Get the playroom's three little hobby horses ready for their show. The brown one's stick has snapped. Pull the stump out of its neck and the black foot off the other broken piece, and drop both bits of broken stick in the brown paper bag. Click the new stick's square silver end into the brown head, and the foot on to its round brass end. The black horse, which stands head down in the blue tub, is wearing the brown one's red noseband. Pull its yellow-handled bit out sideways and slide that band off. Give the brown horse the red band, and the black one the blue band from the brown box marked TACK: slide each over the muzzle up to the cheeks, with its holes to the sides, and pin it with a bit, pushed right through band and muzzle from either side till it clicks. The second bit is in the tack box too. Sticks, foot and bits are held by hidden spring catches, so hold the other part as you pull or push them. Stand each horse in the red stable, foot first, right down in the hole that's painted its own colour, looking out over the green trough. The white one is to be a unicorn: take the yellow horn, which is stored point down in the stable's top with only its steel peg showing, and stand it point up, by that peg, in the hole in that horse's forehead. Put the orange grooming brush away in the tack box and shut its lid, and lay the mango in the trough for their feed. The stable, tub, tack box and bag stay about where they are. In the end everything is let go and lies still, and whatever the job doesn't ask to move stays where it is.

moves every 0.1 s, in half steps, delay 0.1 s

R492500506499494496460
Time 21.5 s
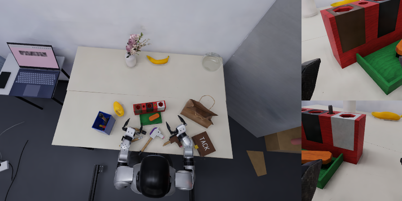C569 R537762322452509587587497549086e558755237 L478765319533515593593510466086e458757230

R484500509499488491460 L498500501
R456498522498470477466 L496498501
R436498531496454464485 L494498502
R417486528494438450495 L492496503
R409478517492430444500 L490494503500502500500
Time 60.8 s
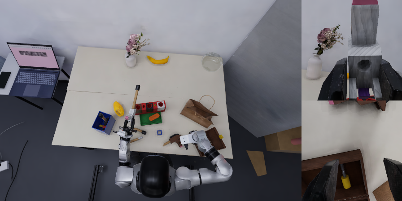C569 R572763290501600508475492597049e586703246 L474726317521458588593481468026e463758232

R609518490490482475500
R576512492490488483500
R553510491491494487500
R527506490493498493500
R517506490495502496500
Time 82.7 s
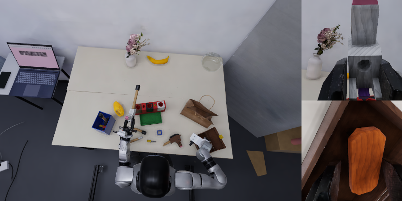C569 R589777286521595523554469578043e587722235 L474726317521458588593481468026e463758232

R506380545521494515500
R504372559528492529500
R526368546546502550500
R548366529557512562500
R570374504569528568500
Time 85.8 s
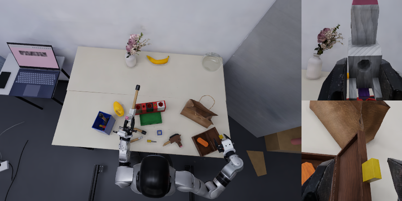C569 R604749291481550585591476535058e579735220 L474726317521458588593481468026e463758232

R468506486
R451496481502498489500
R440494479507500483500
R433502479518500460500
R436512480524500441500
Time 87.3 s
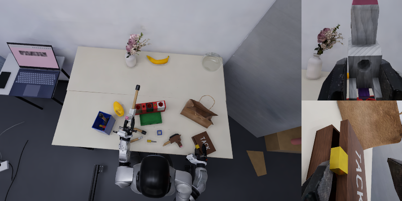C569 R580767281513523596542411516058e545747203 L474726317521458588593481468026e463758232

R486530501
R487516502
R487506502
R487504502
R487504502
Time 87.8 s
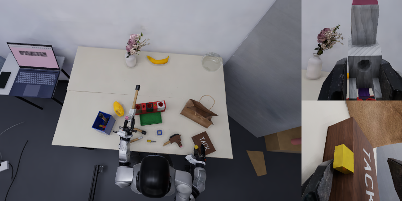C569 R580770281513523596542410516058e545748205 L474726317521458588593481468026e463758232

R487504502
R490502500
R494502499
R496500501
hold
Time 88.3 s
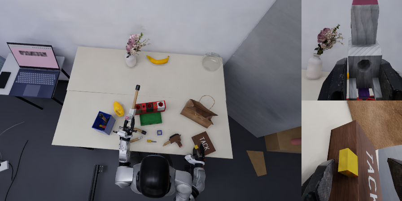C569 R579771281512524596543411517058e545748204 L474726317521458588593481468026e463758232

hold
hold
hold
R500500493498502501482 L507498500502502503490
R499498486498502501482 L514496499503504508490
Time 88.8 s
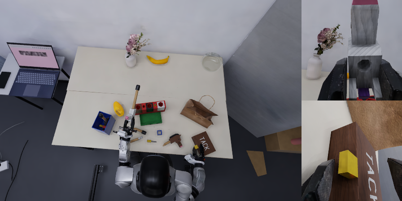C569 R578770281512523597543411516051e544747204 L474726317521458588593481468026e463758232

R496492468500500500490 L539492496507510520490
R496486454 L560492494509516533490
R495468452 L585492488515522548490
R494454458 L599492483518526559490
R479442488510488507500 L598498475520526565490
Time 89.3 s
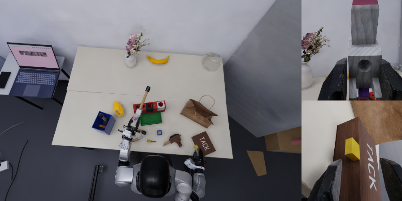C569 R577767272512525596543411518041e544744200 L487724315543459580589508456026e459758235

R465440516515476514500 L593504472521526569490
R432446552522452524500 L578516471522524571490
R407454570522434531500 L565524470522524571490
R388464581513422525500 L546538474522522571490
R386472581503418518500 L534544478522520571490
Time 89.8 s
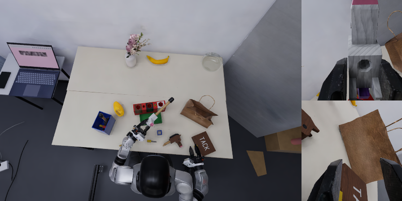C569 R562756283472511595547415524041e555743204 L504728309576480562560558445026e450755242

R386476581488422501500 L518554487525516571490
R390480580477426489500 L510560493525516571490
R390482580466438470500 L496568505525514568490
R390484583461448459500 L487576517522510568490
R406490571460466455500 L482566520520508558490
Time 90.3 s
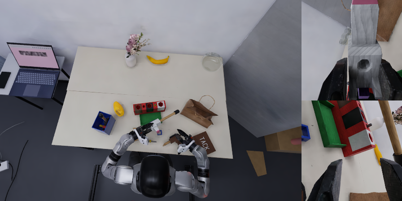C569 R536749303429530564512416553041e573744227 L507741306586515549511588454026e441749248

R424498558461480454500 L482554520516504545490
R454508536470492465500 L485534516511502529490
R478510524481500474500 L486520515507498517490
R498510514491504487500 L488506514506498508490
R503498510498504494500 L491498514502496503490
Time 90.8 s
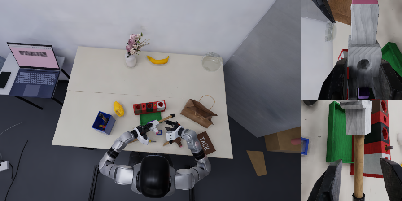C569 R524749310433557547488428569041e576740250 L505750307583531547489591460026e439746251

R505494511 L491494514
R505490511 L492494513
R505488511 L491494511
R507488513 L491492511
R507490510 L493494510
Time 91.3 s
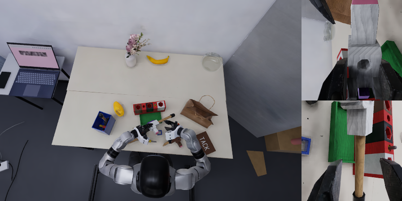C569 R524749310433558547487429569041e576740251 L505750308582532547488591460026e439745252

R506494508 L496494508
R502496503 L498498504
hold
hold
hold
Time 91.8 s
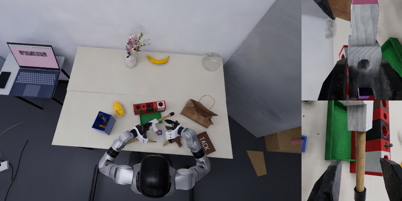C569 R525748311434557549488428569041e575740252 L504749309582531548489591461026e439745252

hold
R488508511
R476516522501496502500
R462530530
R457540529
R462536523
R471532518
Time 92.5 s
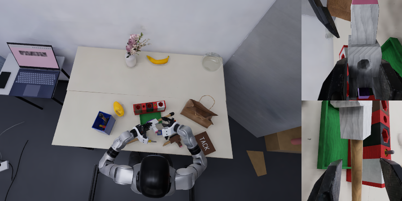C569 R518753317433556548488428568041e571742256 L504749309582531548489591461026e439745252

R481520511
R483514507
R490506503
R492502499
R494500499
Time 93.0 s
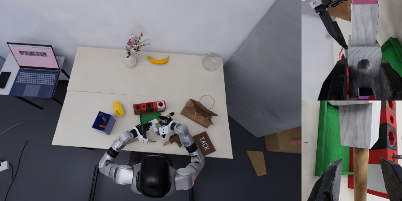C569 R516756319434557548488428569041e569743258 L504749309582531548489591461026e439745252

R494498499
R493498497
R493498497
R494498499
R496498498
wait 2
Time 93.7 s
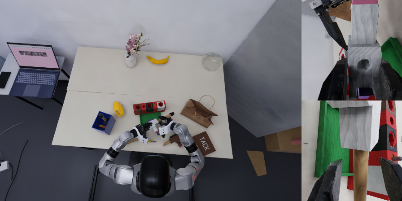C569 R515756319433557548487428568041e569743258 L504749309582531548489591461026e439745252

hold
hold
R500502500498500501460
R500502500498500501460
R500502500498500501474
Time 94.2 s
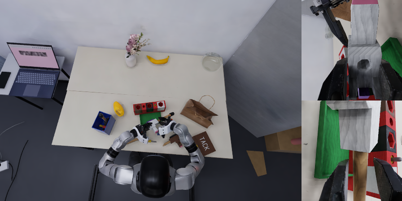C569 R515756319433557548487428568015e569743258 L504749309582531548489591461026e439745252

R501502502500500500486
R501502502500500500486
R501500502500500500486
hold
hold
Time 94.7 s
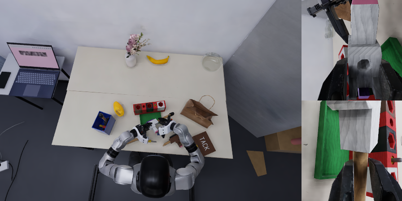C569 R515756319433557547487428568015e569743258 L504749309582531548489591460026e439745252

hold
hold
L500498500502500499522
L500498500502500499522
L500500500500500500518
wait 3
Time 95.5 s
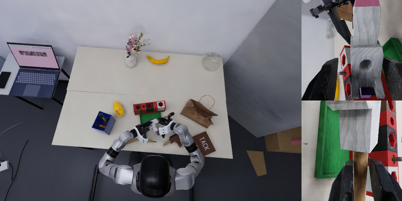C569 R515756319433557548487428568015e569743258 L504749309582530549489591461046e438745251

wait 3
L494496495
L488494487
R502498499500502503490 L472482488498496494500
R503498500 L460472492496494491500
R512482503498510521490 L454464536485482476500
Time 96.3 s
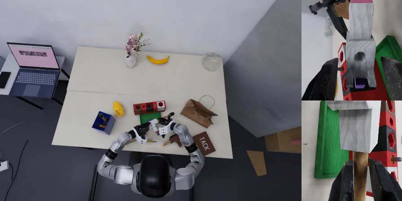C569 R515756319433556548488428568015e569744257 L500748307581531550492590458046e438745250

R522470506497518540490 L455460575476472463500
R537446510494530566490 L457464608458460452500
R544424513494536581490 L459468614446454446500
R555410514493540592490 L474472593432454443500
R562404517489542594490 L486478572423458445500
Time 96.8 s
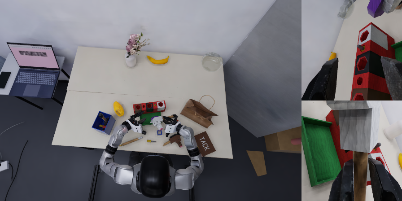C569 R523745321426526561535437570015e567748250 L493739326574520564534570438046e442745258

R568402515484542593490 L514504554414466454500
R571402515479540594490 L539524546411474459500
R565416512478534582490 L549552541416484470500
R556432509479526570490 L548568539425492478500
R538454505484516546490 L533560528449496490500
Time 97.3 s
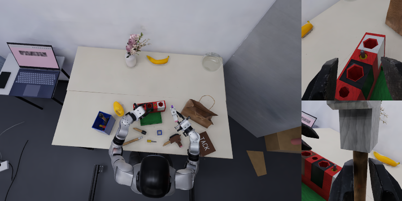C569 R538725324443490582582486556015e562752247 L501743337571537560561512421046e452744271

R521474502490508530490 L521540519468498496500
R504492499492502513490 L510518507486500501500
R497500500496500505490 L506504505
R492502499 L504496502
R492504499 L504492502
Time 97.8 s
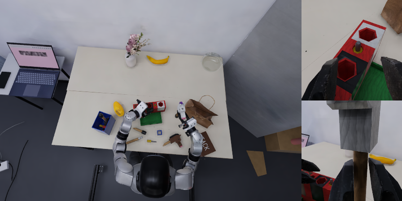C569 R542721325449487585586499552015e560753249 L503749339571544555562499422046e456742275

R492504499 L506492501
R492504499 L504492502
R492504499 L504494502
R494504499 L501496502
R497502500 L501498502
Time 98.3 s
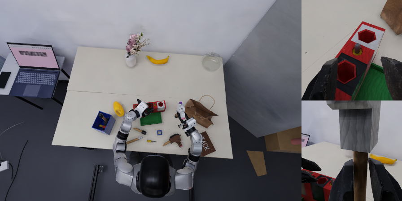C569 R541722325448487584585499552015e560753249 L503748339571544555562499421046e456742276

hold
hold
hold
L510508507502500496480
L520520518504500495480
L532526526504500495488
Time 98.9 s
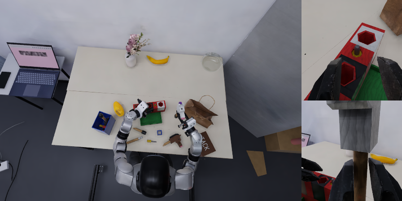C569 R541722325448487584585499553015e560753249 L506749340573541554561498420028e458742276

L535530531
L533524528
L525522521
L515516514
L510510510
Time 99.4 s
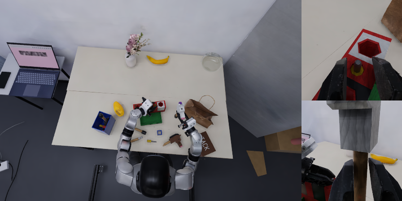C569 R541722325448487584585499553015e560753249 L512754345573540555561497421027e463742278

L506504505
L504500502
hold
hold
hold
hold
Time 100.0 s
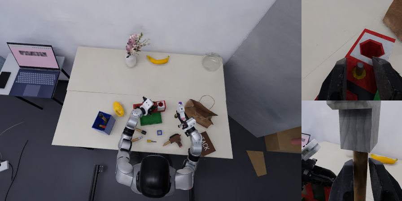C569 R541722325448487584585499553015e560753249 L512754346573541555561498421027e464742278

hold
L503500500502500499473
L502500499502500499473
L502500499502500499487
L502500499500500500493
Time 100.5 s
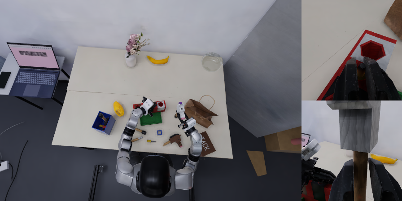C569 R541722325448487584585499553015e560753250 L512754346573540556561499421008e464741279

L502500499499500498493
L500502500499500498493
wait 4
R497500502 L499496498
R494496505 L499492498
R485490513500500503490 L499474498
R477486519 L497456500
R465488530498502504490 L497438500
R458490538 L496432498
